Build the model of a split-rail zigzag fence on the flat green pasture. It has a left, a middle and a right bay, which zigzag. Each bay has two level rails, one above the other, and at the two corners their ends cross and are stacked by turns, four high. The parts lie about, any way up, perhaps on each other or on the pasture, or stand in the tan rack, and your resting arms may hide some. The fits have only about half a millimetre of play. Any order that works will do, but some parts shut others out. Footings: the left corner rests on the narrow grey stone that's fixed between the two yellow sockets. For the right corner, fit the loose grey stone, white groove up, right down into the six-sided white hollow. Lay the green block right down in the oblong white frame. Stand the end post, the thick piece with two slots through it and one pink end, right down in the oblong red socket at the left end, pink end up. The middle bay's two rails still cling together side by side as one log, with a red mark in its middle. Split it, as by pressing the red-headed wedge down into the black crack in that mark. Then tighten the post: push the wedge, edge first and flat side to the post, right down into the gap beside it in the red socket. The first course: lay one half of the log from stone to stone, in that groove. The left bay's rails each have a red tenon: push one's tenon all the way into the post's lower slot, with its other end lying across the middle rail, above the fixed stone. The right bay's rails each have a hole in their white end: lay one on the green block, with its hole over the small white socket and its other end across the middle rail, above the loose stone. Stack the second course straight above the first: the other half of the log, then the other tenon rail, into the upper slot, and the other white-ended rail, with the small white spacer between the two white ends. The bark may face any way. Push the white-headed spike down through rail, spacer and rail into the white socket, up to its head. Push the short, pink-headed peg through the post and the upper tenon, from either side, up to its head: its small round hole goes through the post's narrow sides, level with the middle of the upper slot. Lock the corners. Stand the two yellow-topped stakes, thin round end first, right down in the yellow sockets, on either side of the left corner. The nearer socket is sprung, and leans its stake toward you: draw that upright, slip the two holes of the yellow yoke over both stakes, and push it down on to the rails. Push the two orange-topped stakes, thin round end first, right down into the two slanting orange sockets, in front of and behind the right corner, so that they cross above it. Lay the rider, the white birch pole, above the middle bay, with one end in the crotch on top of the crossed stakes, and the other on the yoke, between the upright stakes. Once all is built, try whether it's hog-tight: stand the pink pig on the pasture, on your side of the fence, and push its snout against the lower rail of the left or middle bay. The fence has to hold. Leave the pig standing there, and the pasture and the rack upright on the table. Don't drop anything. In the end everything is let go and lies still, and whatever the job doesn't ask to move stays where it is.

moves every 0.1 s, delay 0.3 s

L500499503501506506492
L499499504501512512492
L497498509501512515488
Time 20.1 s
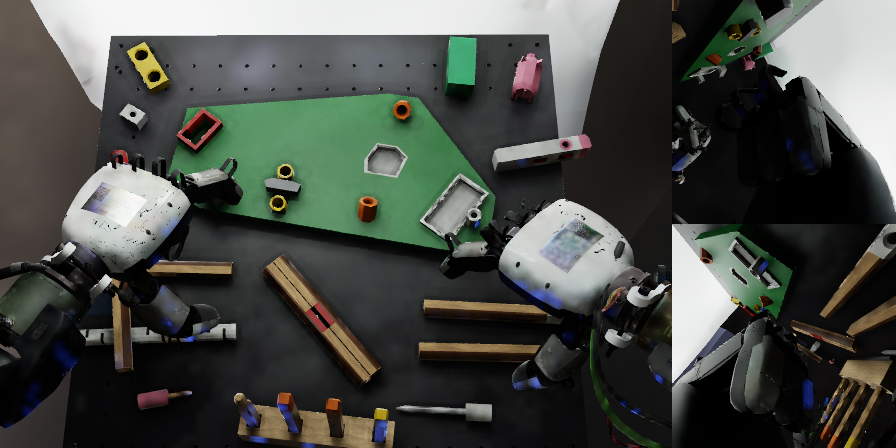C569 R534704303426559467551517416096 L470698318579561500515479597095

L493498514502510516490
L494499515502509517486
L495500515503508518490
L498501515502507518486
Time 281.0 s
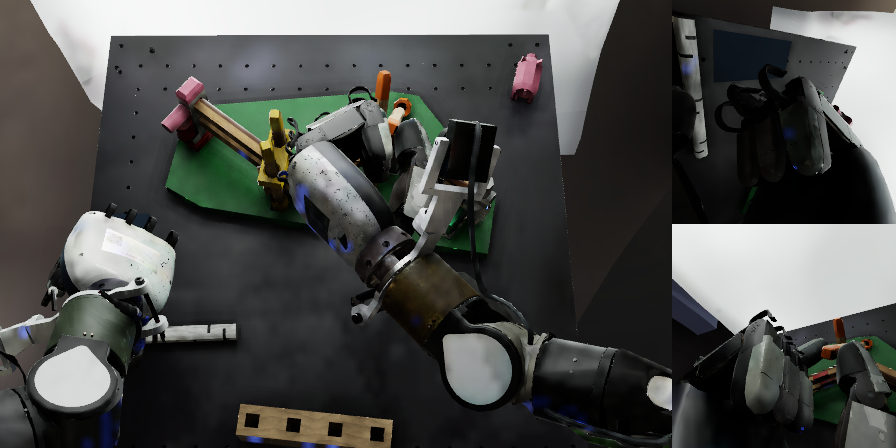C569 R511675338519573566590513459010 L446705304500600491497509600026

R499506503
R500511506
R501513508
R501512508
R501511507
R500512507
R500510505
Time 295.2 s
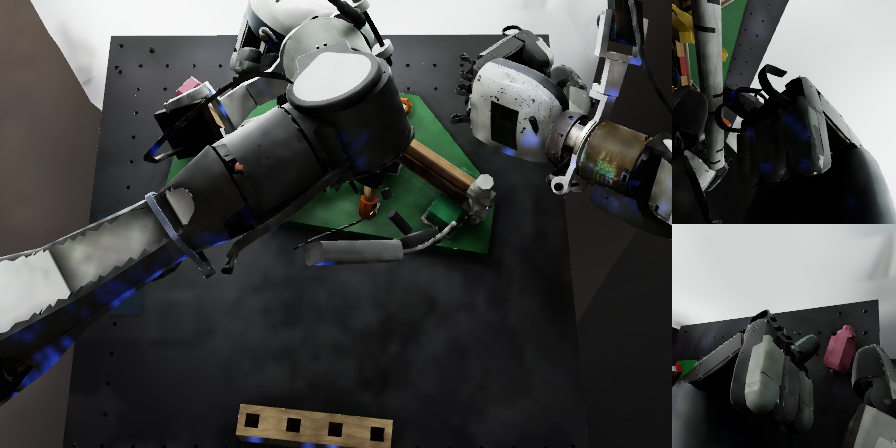C569 R549707370513587547597500474034 L492673342512599497473506596012

L508504505
L508505505500498500492
L508506504
L507505504500499499492
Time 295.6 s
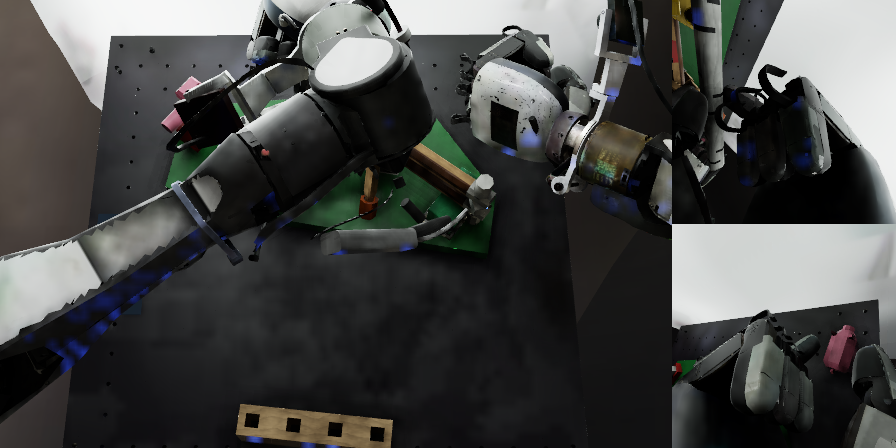C569 R549707370513587547597500474034 L495673344514599498472505596012

L505504502
L502503501
L501502500
L501502499
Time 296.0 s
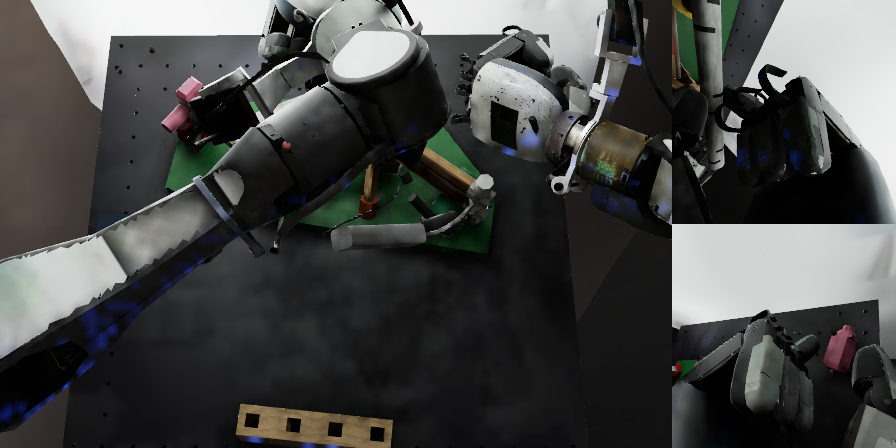C569 R549707370513587547597500474034 L498674346515599499470505595012

L501502499
L501502500
L501502500
hold
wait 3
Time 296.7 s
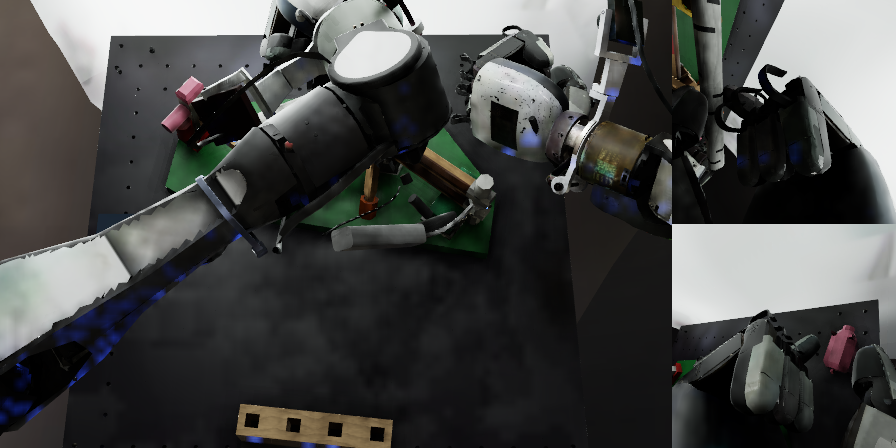C569 R549707370513587547597500474034 L498674346515599499470506595012

L500505500
L500509500
L500510500
L499508500
L500508500
L500510500
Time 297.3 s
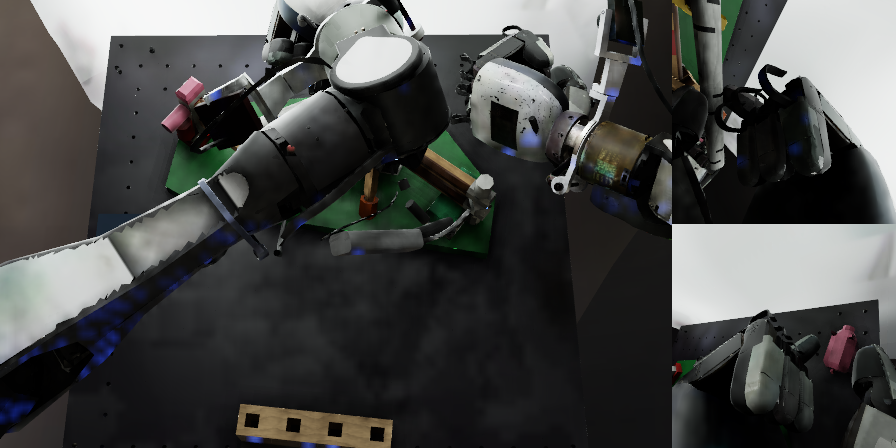C569 R549707370513587547597500474034 L498677346515599499470506595012

L500514500
L500516500
L499516500
L499514500
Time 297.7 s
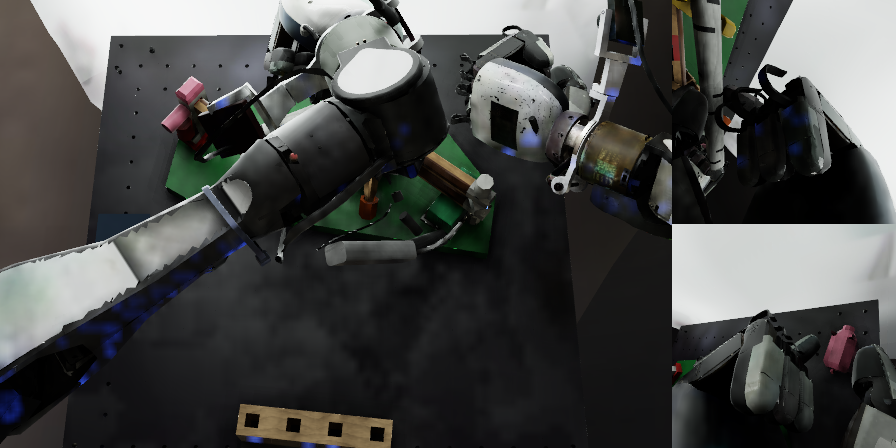C569 R549707370513587547597500474034 L498680346515599499470506595012

L499511500
L500506500
L500505501
L500506501
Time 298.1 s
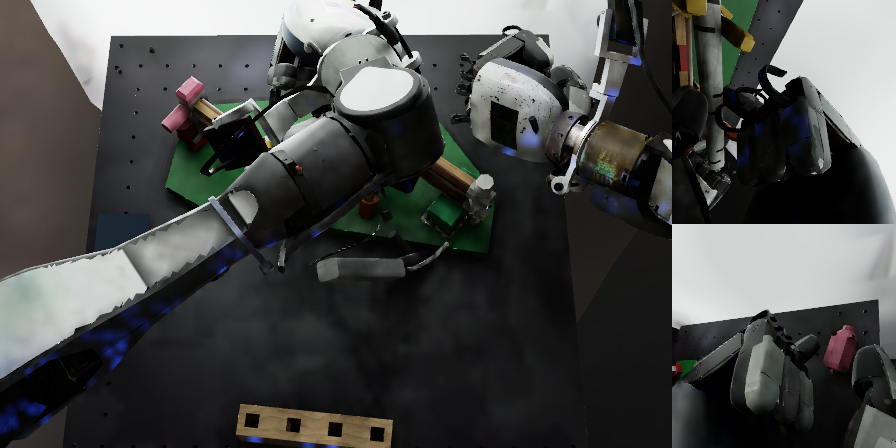C569 R549707370513587547597500474034 L498686346515599499470506595012

L500508500
L499508500
L499506500
L500503501
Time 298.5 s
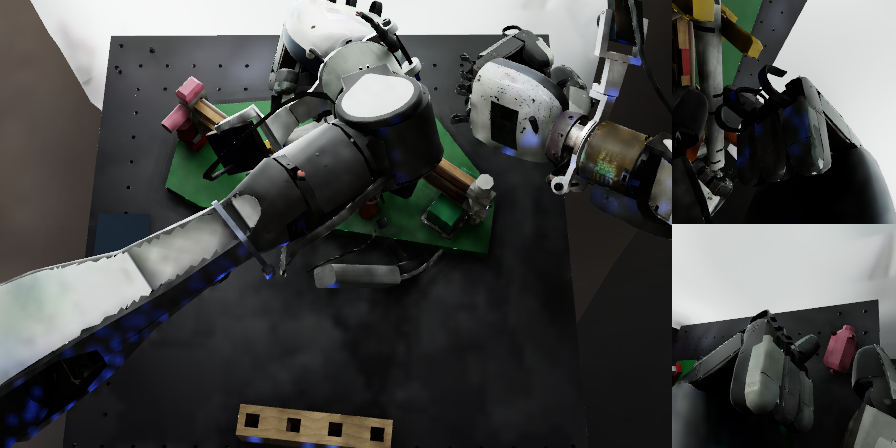C569 R549707370513587547597500474034 L498688346515599499470506595012

hold
hold
hold
hold
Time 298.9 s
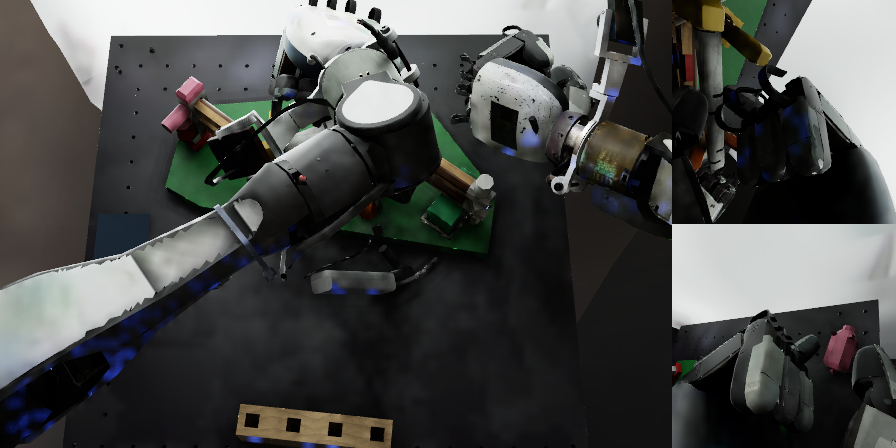C569 R549707370513587547597500474034 L498690346515599499470506595012

R500504501
R500507502
R500509501
R500510501
R500510501
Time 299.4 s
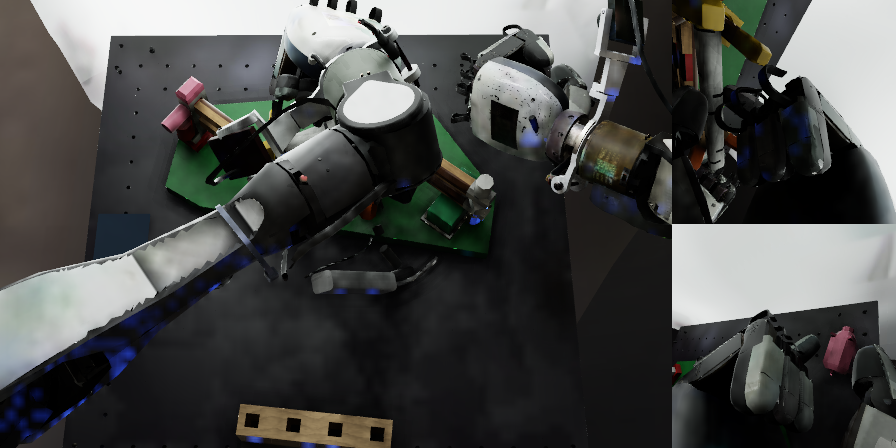C569 R549707371513587548597500474034 L498690346515599499470506595012

R500510501
R499506500500500500464 L500500500500500500518
R499503500500500500464 L500500500500500500518
R499501500500499500481 L500500500500500500513
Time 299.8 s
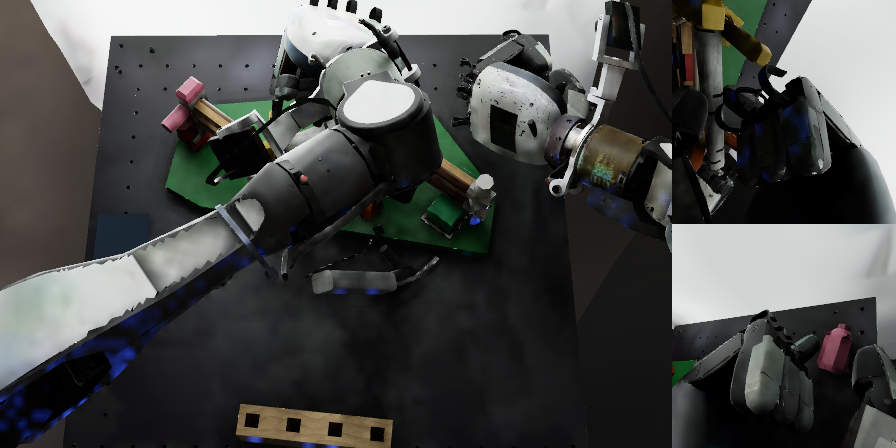C569 R550711371513587548597500474034 L498690346515599499470506595012

R500501500500500500481 L499500499500500501507
R500500500500500500481 L499500499500500500505
hold
hold
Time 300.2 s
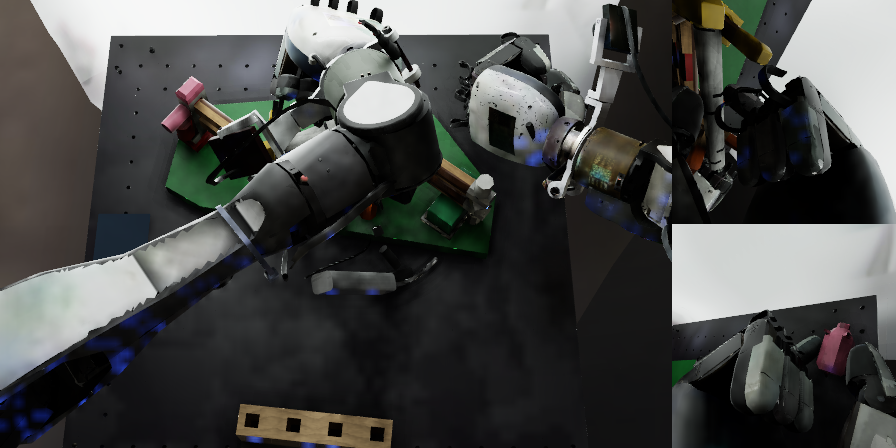C569 R549712372513587548597500474024 L498690346515599499470506595017

R500494500 L500494500
R500488500 L500489501
R500484499 L500482501
R502480501 L500474502
R504485502 L500480502
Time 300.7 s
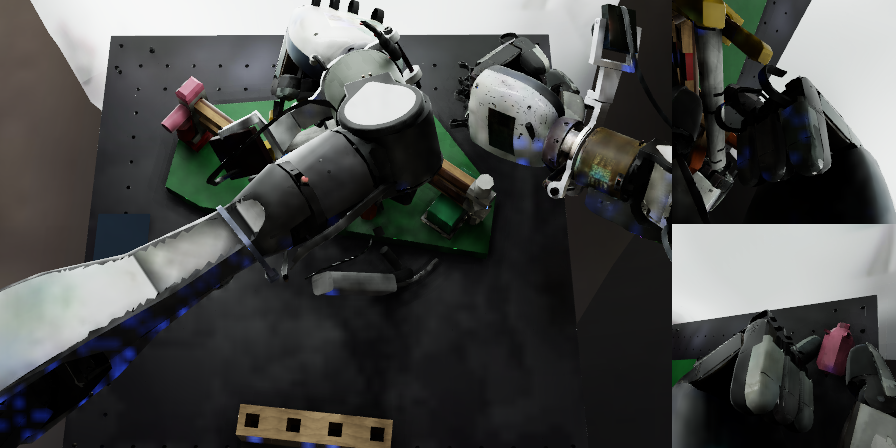C569 R549711371513587548597500475024 L498690346515599499470506595018

R504492502 L499490502
R503498500 L499497500
hold
hold
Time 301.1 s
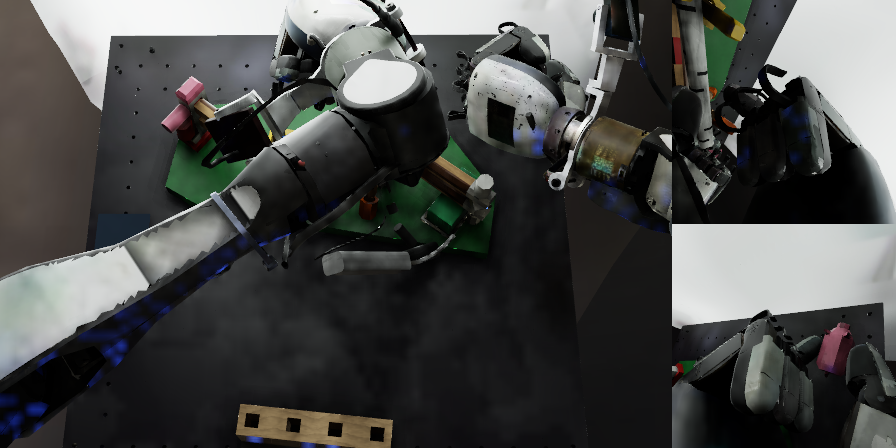C569 R548706371512587548597500475024 L499683347515599499471505595018

R502499500
hold
hold
hold
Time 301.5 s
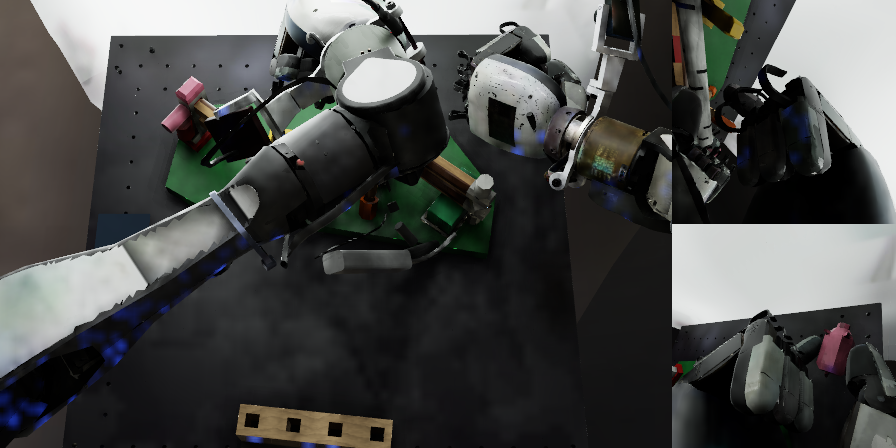C569 R548706371512587548597500475024 L499683347515599499471505595018

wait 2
R490482501502499504490 L487490500
R480465502504497507490 L474479499
R473461502505496509490 L464479501
R472466500504496508490 L460483503
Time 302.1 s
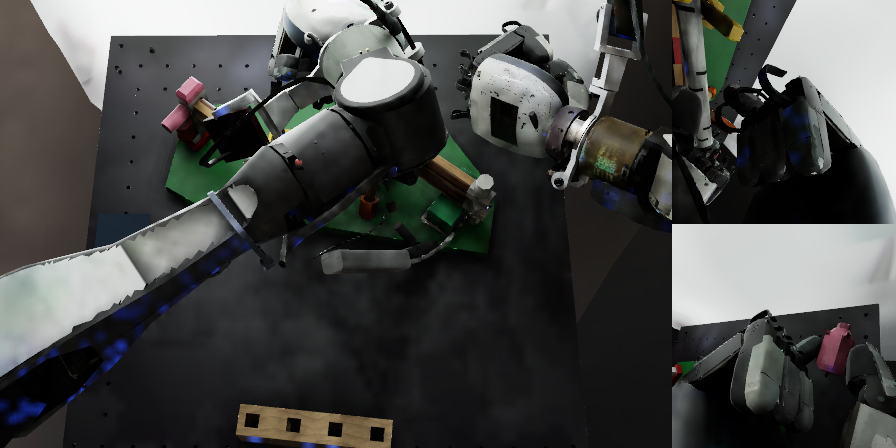C569 R549706371512587548597500475024 L498683346515599499471506596018

R472472498503496507490 L460490502
R481482498502497504490 L472495501
R478483497502497504490 L473497500
R474481496501496504490 L469496500
